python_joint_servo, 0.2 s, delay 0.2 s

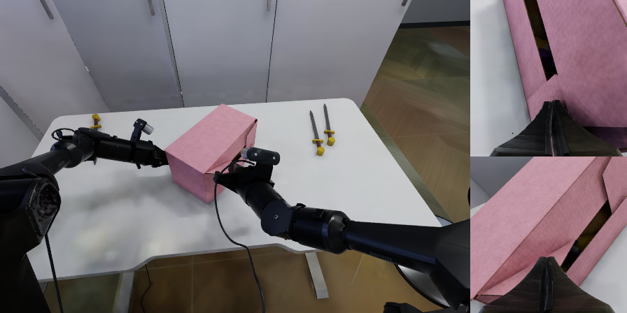R joints 48 88 -44 64 -29 -17, 348 -31 145, 86 32 -40, 11 -88 -46, 0. L joints 3 119 -83 -66 64 80, 447 136 75, 22 -78 -59, -74 -52 42, 0. Camera -15 -10 607, 65 -5 -76, -7 -100 0
right.servo_j([0.845, 1.535, -0.774, 1.111, -0.499, -0.304])
right.gripper.move(0.000)
left.servo_j([0.059, 2.083, -1.447, -1.153, 1.124, 1.403])
left.gripper.move(0.000)

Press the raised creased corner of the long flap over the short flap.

right.servo_j([0.900, 1.686, -0.812, 1.037, -0.567, -0.173])
left.servo_j([0.045, 2.003, -1.413, -1.183, 1.072, 1.426])
